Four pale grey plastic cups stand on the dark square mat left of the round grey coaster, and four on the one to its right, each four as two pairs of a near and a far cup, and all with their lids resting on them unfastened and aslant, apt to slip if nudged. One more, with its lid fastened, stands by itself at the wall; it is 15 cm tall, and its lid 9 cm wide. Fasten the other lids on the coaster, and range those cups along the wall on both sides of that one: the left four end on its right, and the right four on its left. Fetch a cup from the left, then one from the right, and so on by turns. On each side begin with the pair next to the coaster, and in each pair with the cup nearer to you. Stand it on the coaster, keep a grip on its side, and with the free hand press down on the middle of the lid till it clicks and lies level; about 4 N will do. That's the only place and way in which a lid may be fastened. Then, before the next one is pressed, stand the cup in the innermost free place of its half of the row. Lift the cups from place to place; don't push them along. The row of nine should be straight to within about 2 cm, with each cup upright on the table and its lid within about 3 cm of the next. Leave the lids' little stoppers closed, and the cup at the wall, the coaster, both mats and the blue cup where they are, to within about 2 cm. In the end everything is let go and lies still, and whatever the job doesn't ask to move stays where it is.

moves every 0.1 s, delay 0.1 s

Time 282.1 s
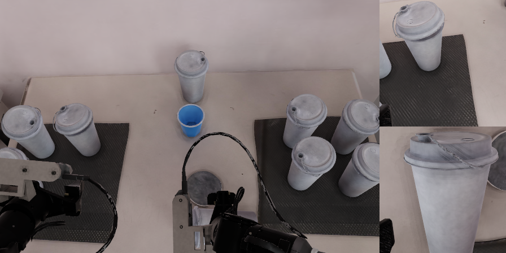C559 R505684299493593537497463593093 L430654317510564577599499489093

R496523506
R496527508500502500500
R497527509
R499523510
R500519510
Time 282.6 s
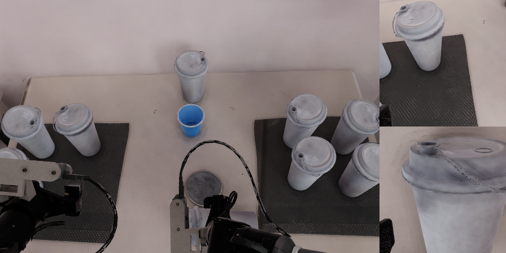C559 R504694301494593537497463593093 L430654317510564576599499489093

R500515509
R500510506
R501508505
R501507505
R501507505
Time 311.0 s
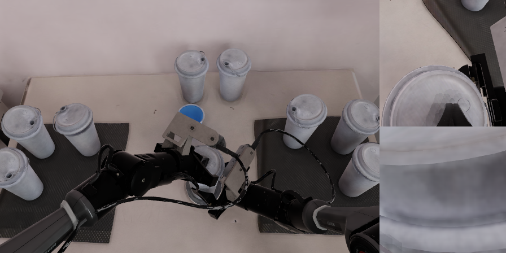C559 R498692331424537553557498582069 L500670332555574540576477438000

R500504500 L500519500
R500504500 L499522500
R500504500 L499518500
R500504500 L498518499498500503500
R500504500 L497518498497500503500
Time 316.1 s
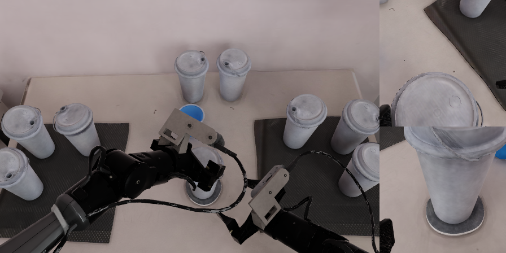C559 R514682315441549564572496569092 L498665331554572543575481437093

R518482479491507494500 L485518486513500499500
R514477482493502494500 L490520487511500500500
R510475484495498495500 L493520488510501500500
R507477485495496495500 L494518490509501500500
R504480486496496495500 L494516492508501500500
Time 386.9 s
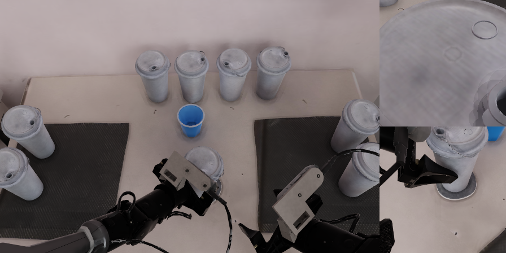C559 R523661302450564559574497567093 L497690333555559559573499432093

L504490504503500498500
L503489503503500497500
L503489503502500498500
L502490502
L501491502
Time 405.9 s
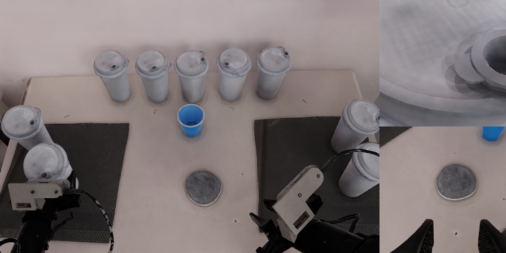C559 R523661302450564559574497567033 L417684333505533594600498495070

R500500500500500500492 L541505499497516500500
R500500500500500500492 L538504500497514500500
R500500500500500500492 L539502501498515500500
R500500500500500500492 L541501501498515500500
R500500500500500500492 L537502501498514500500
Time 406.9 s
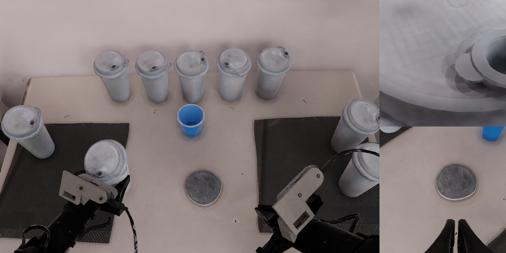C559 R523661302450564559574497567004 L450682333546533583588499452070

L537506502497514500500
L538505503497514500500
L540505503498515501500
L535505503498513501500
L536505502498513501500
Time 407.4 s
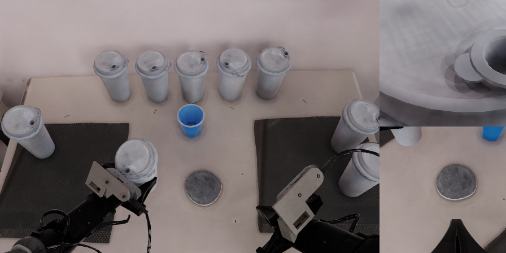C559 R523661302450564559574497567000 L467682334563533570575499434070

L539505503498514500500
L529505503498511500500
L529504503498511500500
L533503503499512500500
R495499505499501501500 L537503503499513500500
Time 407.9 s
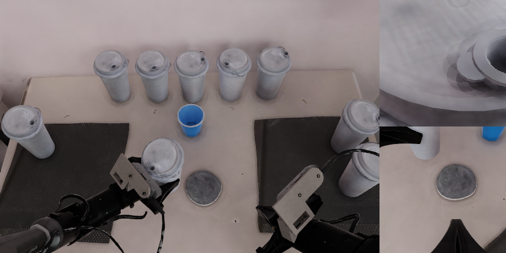C559 R523661302450564559574497567000 L481683334575534557561499421070

R490497510497501503500 L537503503499513500500
R480494519495501503500 L532504503499511500500
R472489527494500504500 L529505503499510500500
R478489523496500503500 L519503503499506499500
R478489524497500503500 L516505503499504499500
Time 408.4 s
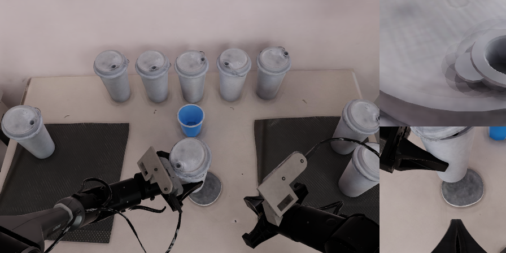C559 R517661308450568553575503566000 L495685334584535541544498410070

R475489525496500503500 L515507503500504499500
R473488528496499503500 L512510504
R473489527495499502500 L509511504
R476491524495499502500 L504510504
R478493521495499502500 L502507505
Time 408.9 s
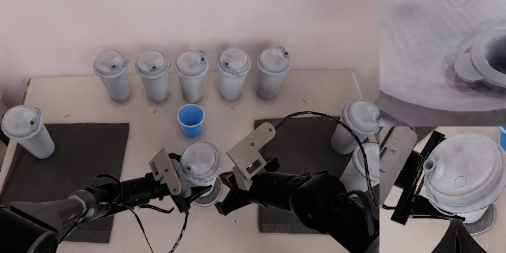C559 R506660319449571548574509566000 L500690334587535534538497407070

R481494518496499502500 L500502506
R484494515497499502500 L500499505
R490493509 L500497505
R492492507499500502500 L500497504
R493491506 L499497504
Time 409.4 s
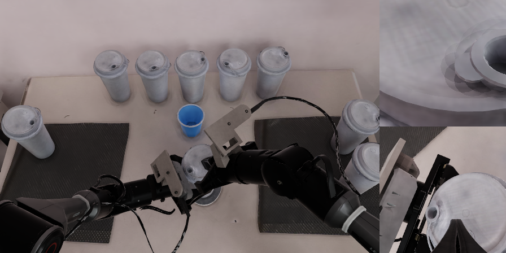C559 R498663327449574543574513566000 L500692334587535534537498407070

R494490505499500502500 L499497505
R495489503 L499498504
R496489502498501503500 L500498502
R496488502498501503500
R498487500499501504500
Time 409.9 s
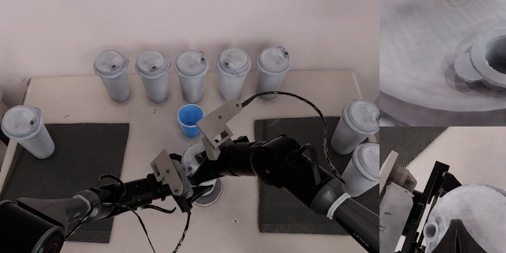C559 R495664331449576541574514566000 L500691335587534536540497408070

R498487500499501504500
R498487500499502504500
R499486500499502503500
R501485498500501503500
R502485497501501503500
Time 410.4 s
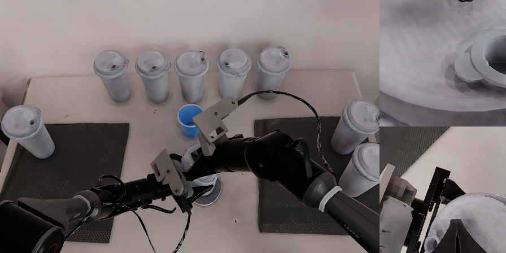C559 R493665333449576540575517564000 L500692335586534537540498408070

R503485496
R503485496
R503485496
R503486496
R502488497
R501493498
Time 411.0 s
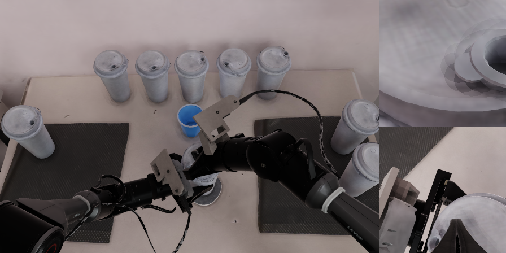C559 R494663332448575541575517564000 L500691335586534537540498408070

R500497499
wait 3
R500503502 L500503500
R499508503 L500506500
R500514503 L500507500
R500520503 L500509500
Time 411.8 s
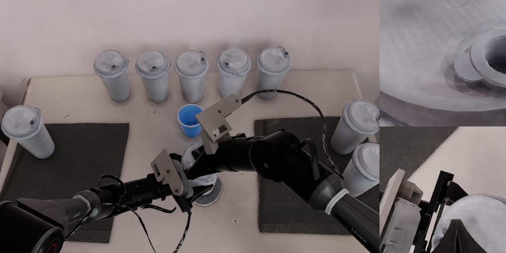C559 R494662332447574541575519563000 L500691335586534537540498408070

R500522502 L500509499
R500521502 L500509499
R500521502 L500507498
R500521502 L500506498
R500521502 L500504498
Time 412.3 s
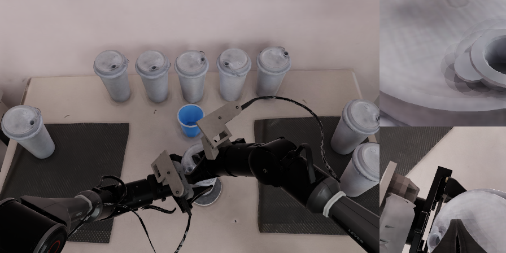C559 R494667332447574541575519563000 L500693335586535537540499408070

R500521502 L500504498
R501521501 L500504498
R502520500498500497500 L501503498
R502520499497500496500 L500503498
R502520498497499496500 L500503498
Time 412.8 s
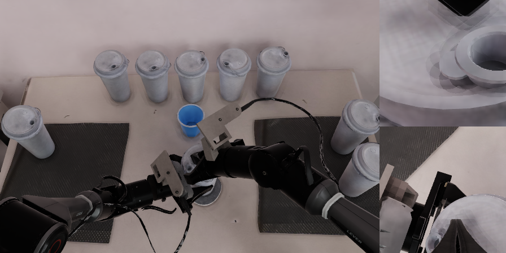C559 R493667333445571543575519563000 L500693335586534537540498408070

R503519498497499496500 L500503499
R503519498497499496500 L500503499
R502518498497499496500 L500503499
R502516498497499496500 L500502499
R502503497498499497500 L500502499
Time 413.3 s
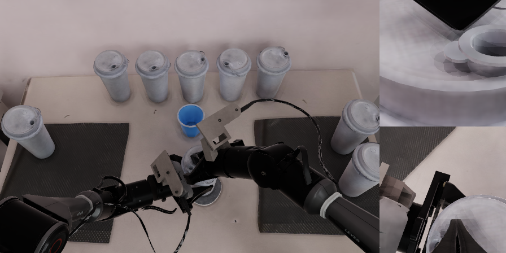C559 R493668333445572543575519563000 L500693335587533537540498409070

R502496497497499497500 L500502499
R502490497497499497500 L500502499
R502487497498499498500 L500502499
R502486498 L499502500
R501484499 L499502500
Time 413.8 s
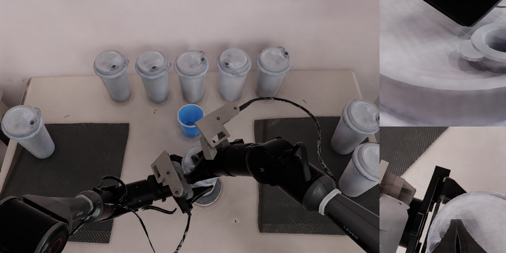C559 R493668333447575540575519563000 L500693335587533537540498408070

R500481501 L499502500
R499478502 L499502500
R499476503503500502500
R498474503504501503500
R498475503504501503500
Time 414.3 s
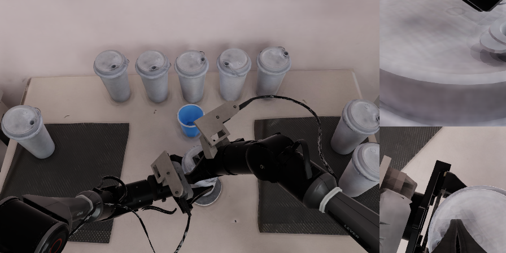C559 R494667332449577538575518563000 L500693335587533537540498408070

R498477503504501503500
R498478503504501503500
R498479503504500503500
R498480503504500504500
R498480503504500504500
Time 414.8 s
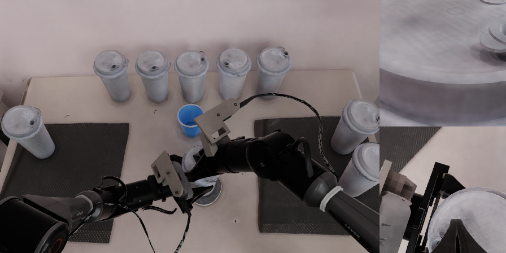C559 R495666332450578538576518563000 L500693335587533537540498408070

R497480503504500504500
R497482502504500503500
R498486501503500503500
R500491500
R500496500
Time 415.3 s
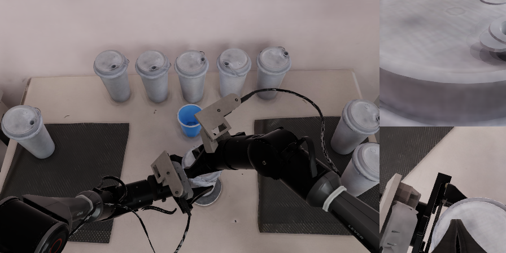C559 R494662333448575540575518563000 L500693335587533537540498408070

hold
hold
hold
R500500500500500500540 L500501500500501500524
R500500500500500500540 L500501500499501501524
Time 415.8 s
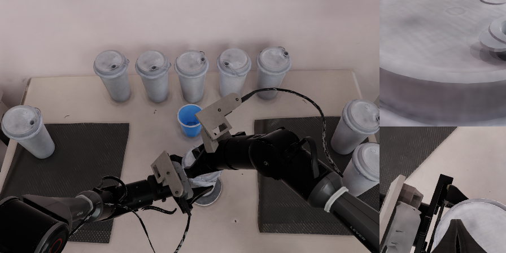C559 R494662333448575540575518564006 L500694335587534537540498408074

R500500500500500500540 L501497501500501499515
R500500500500500500540 L503488503502500497500
R500500500500500500540 L497483501503500496500
R500500500500500500532 L490482497503500496500
R500500500500500500515 L478478491502499498500
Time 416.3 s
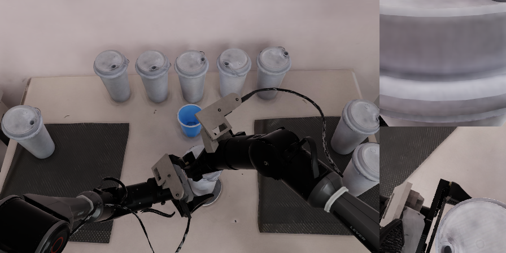C559 R494662333448575540575518564083 L499696333586537535539497408093

R500500500500500500505 L470476485
L473478486501499500500
R503500499502500499500 L476477483499495502500
R506501497503499499500 L477474479498491504500
R507502497504499499500 L481480483497491505500
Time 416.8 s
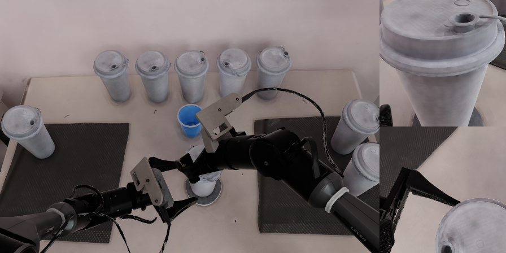C559 R494661333447574541575518564093 L489687328585537538542498409093

R515506493506499498500 L483481481496488506500
R522508489508501498500 L486481477494484508500
R518507491507501498500 L490487482494487506500
R517511491507501498500 L490489483494484504500
R516516490508501498500 L490489480495481503500
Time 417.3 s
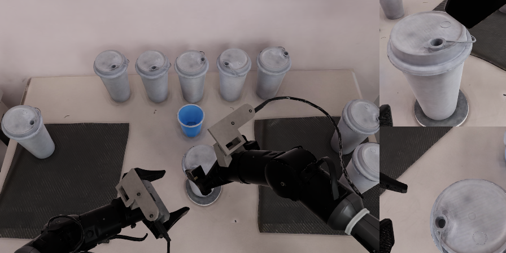C559 R500662328447571546575513565093 L484677318575545549555500416093

R515521489509501497500 L487488478495481504500
R512522490509501497500 L482489481494483505500
R509520491508501497500 L480491486492488507500
R507518493506501498500 L482490489492493508500
R504514496504500498500 L489492495495497507500
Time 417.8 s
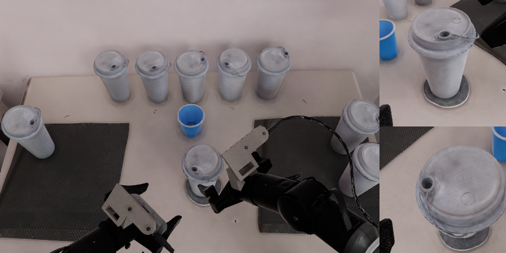C559 R506668323450567555576505564093 L477670310561550561572498430093

R503512497504499498500 L492493497496500507500
R503511497504499498500 L494493497496501506500
R502511498504499498500 L494492498497501506500
R502510499503499498500 L494493500497500505500
R501509499503498498500 L495494501498499505500
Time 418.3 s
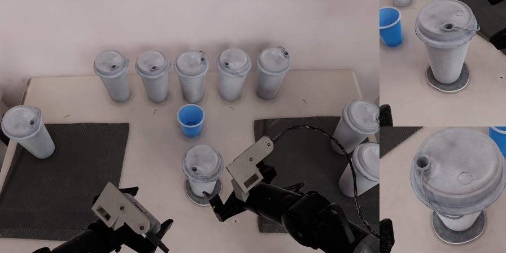C559 R508671321451565558577501564093 L474666307557557559573497432093

R501508499503498497500 L495495502498499505500
R500508500503498497500 L497496502498499504500
R499507500502499498500 L496496503499500505500
R498506501 L496496503499500505500
R498505501 L497497503499500504500
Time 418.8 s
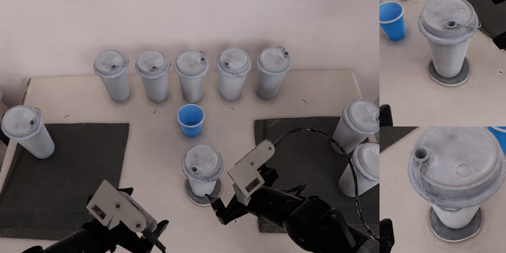C559 R509672320451564559576499565093 L472663306555561558574497433093

R498505501 L499499504500500504500
R498505501 L500501505500500503500
R498505501 L500501505500500503500
R499505500 L500501505500500503500
R499505500 L500501505500500503500
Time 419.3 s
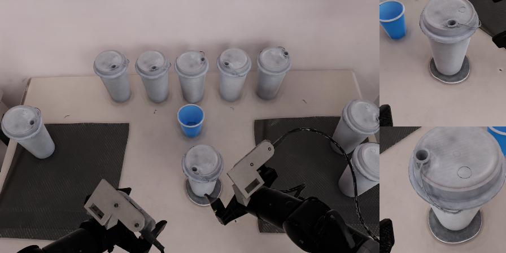C559 R508672320451563559576498565093 L471662306554561557574497433093

R500504500 L500502505
L500504504
L500504502
L500502501
hold
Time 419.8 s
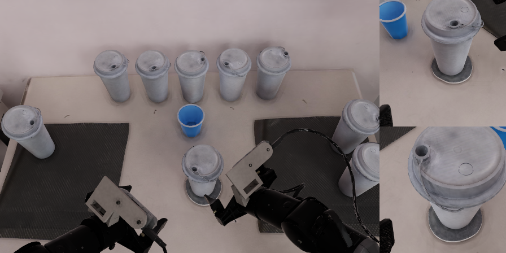C559 R508673320451564559576497565093 L472663307553562557574498433093

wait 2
R496503504
R493506508
R486512516
R483513521
R485508519
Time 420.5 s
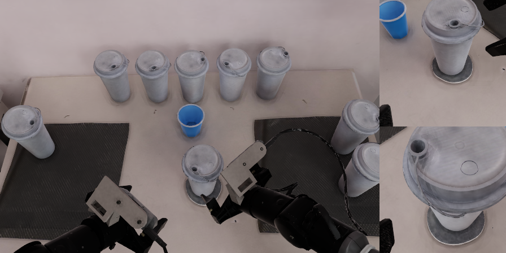C559 R506678323452566558575497566093 L472663307553563557574499433093

R487505517
R488504515
R489503514
R491502513
R493499511
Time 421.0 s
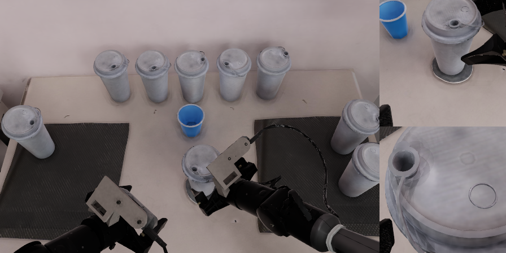C559 R501684328452566557575497566093 L472663307553563557574499433093

R495496508
R496495508
R496495508
R495496509
R495496508
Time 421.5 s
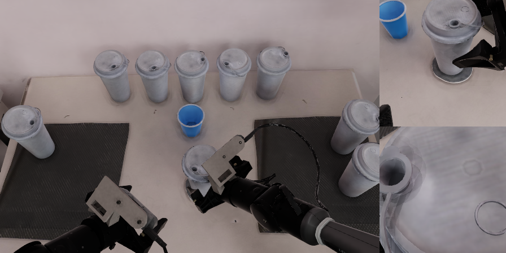C559 R499686330452566557575497567093 L472663307553563557574499433093

R496494507
R497492506502500502500
R499491505502500502500
R499490504502501502500
R500490504502501503500
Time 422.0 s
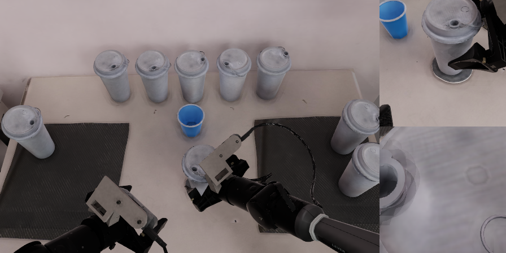C559 R498688331452566557574496567093 L472663307553563557574498433093

R500490503502501503500
R500491503
R500493502
R500494501
R500495501
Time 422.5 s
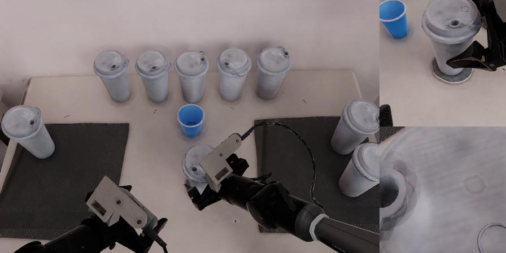C559 R497687332451565558575497567093 L472663307553563557574498433093

R501497501
hold
hold
hold
hold
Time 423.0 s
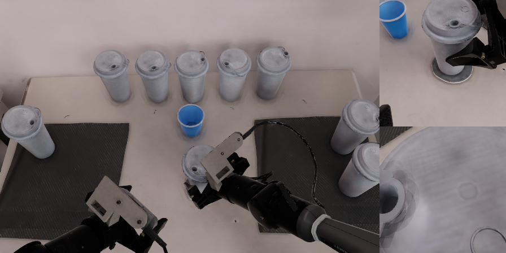C559 R497686332451564559575497566093 L472663307553563557574498433093

R500500500500500500495
R500500500500500500495
R500500500500500500492
R500500500500500500492
R500500500500500500492
